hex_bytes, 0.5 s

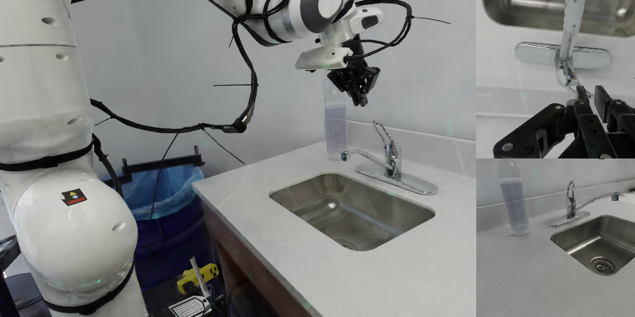R 282 158 760, 32 92 23, -54 -3 84, 15. Camera 416, -5 33 94, 99 15 0

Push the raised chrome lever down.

7048AD8798357D5817D3A
